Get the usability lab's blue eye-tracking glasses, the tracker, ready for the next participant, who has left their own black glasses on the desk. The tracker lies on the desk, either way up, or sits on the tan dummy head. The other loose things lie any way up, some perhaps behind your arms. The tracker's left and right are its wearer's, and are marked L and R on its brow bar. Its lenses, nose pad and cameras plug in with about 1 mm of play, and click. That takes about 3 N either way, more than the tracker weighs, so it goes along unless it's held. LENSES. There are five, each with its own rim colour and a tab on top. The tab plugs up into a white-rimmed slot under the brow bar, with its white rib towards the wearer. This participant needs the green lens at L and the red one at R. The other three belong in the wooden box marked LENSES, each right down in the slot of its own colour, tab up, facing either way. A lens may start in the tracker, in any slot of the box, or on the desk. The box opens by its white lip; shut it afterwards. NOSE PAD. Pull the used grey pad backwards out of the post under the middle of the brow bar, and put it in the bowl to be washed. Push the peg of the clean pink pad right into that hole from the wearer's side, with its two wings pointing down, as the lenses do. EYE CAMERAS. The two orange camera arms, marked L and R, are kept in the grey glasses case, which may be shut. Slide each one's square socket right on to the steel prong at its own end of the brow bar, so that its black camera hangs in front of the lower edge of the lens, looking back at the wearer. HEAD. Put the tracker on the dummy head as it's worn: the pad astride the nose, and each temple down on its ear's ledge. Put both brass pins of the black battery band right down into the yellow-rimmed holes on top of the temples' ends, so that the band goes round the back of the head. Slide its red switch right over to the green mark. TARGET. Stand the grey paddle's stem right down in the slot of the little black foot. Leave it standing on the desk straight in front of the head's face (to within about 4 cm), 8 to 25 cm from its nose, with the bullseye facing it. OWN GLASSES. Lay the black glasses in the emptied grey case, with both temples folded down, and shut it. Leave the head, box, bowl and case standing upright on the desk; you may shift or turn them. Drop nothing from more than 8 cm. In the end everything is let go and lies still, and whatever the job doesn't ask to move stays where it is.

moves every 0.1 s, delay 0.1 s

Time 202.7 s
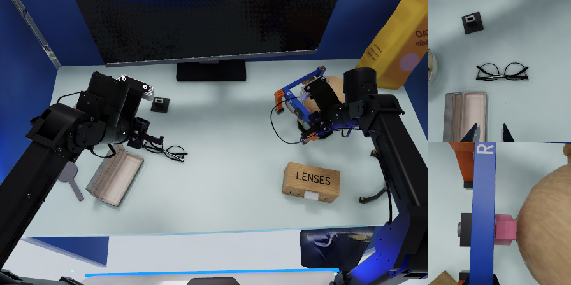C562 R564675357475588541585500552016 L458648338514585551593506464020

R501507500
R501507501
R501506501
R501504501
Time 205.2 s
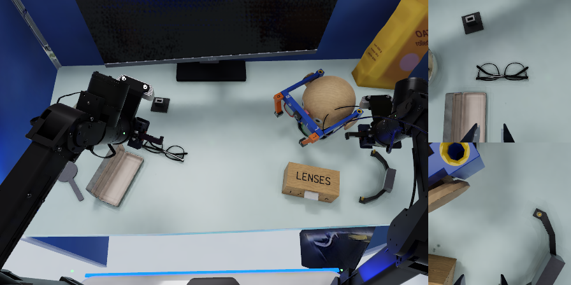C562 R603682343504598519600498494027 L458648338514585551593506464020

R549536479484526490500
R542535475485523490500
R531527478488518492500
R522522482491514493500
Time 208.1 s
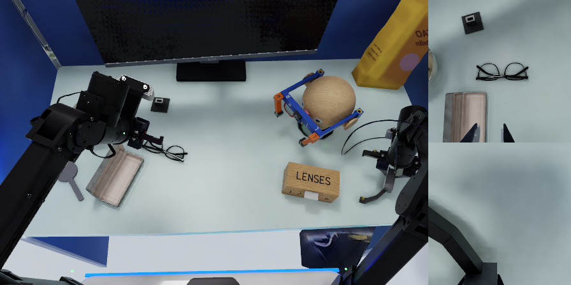C562 R627708332521597489588476459022 L458648338514585551593506464020

R500488500 L518495502499494492505
R500474500 L536491504499488484506
R492461503505503501490 L557487506498480474500
R485454507511505501490 L567484507497474468500
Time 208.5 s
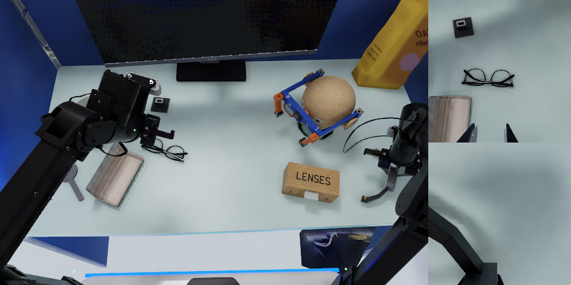C562 R627703332521597489588476459022 L467646338519583552596495473024

R469450515520509504490 L572482508497471464500
R458447521527511506490 L570481510497470464500
R450447522530512509490 L570480511497470464500
R448450523531511510490 L570480511497470464500
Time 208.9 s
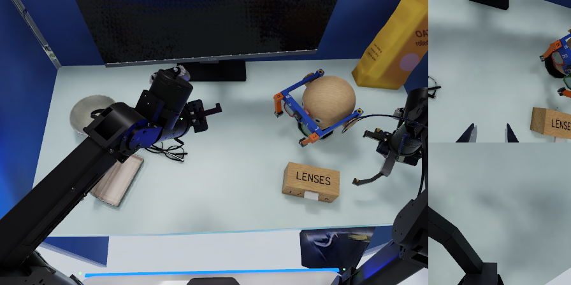C562 R615685337518598512585491447022 L495640341534574559589455505025

R445454523530510513490 L567481510497471465500
R442456525529509515490 L563481510497472466500
R440459527528510518490 L548484509498477473500
R439460529528510521490 L535488507498482479500
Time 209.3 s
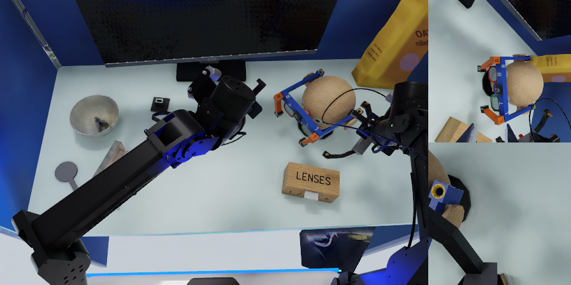C562 R594669345508589545577523441022 L521634344540560569558425532025

R438461530527511526490 L516492505499489489500
R438461530526512530490 L503496504500495495500
R437459526525512535490 L498498502
R437456522525511539490 L499498502
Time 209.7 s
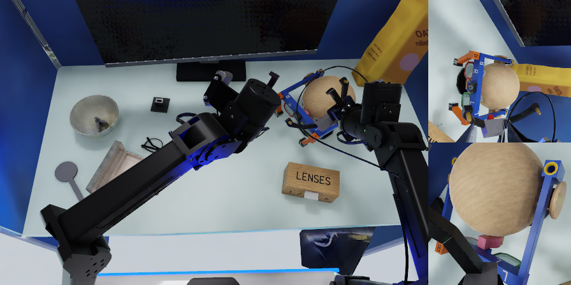C562 R571658354491572569557561445022 L527632345539556573543419539025

R441455511525508540490 L498496502
R446456502525505539490 L498496502
R460462495522502531490 L499498501
R472467493519501523490 L499498500
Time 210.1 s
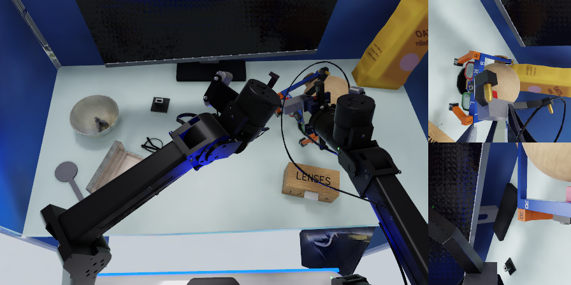C562 R549647356472543586518590461022 L528632345539556573543419539025

R487476497512501513490 L499498500
R495482500507501507490
R499486502504501503490
R499489501503500502490
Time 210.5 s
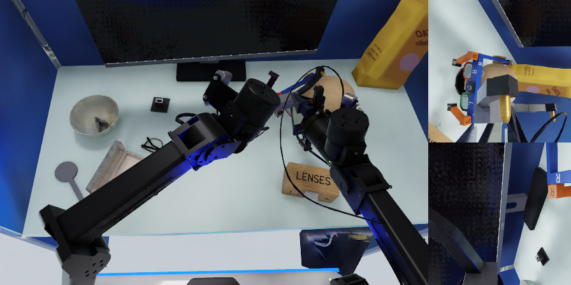C562 R544643355469529590505596471022 L527631345539555573542418539025

R499489501503500502490
R499489501503500502490
R499489501503500502490
R499492501503500501490
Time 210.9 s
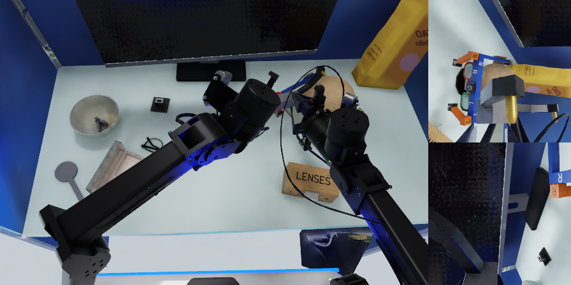C562 R544642355469528591503596472022 L527631345539555573542418539025

R499496500
hold
hold
hold
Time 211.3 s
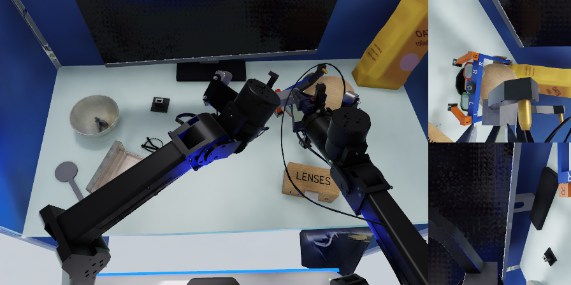C562 R544640355468526591503596474022 L527631345539555573542418539025

hold
L501502506500499502500
L502504510
L502509511500499504500
L501511509500500505500
L502509507500500503500
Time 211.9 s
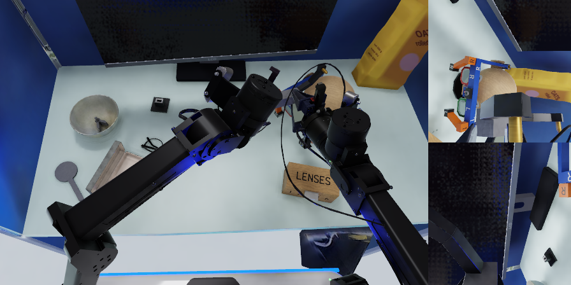C562 R544640355468526591503596474022 L528632349537555575543418539025

L503507506
L504508507
L504507507
L504505505
